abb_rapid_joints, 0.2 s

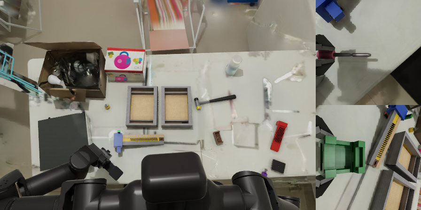R joints 15 -45 68 -126 -32 17 -52, 139 -37 64, 64 30 -71, 43 -90 0, 66. L joints 2 79 -52 -131 -47 17 -60, 197 295 66, 4 4 -100, -73 68 0, 15. Camera 36 23 1308, 33 0 -94, -3 -100 -1
T_ROB_R: MoveAbsJ [14.7,-44.9,67.6,-126.0,-31.6,17.2,-51.5], vmax, fine, tool0;
T_ROB_R: g_MoveTo 66.2;
T_ROB_L: MoveAbsJ [1.7,78.6,-51.5,-131.0,-47.4,17.3,-60.4], vmax, fine, tool0;
T_ROB_L: g_MoveTo 15.0;

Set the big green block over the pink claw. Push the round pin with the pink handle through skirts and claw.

T_ROB_R: MoveAbsJ [14.7,-44.6,67.6,-124.9,-31.4,16.4,-51.0], vmax, fine, tool0;
T_ROB_R: g_MoveTo 25.2;
T_ROB_L: g_MoveTo 0.0;
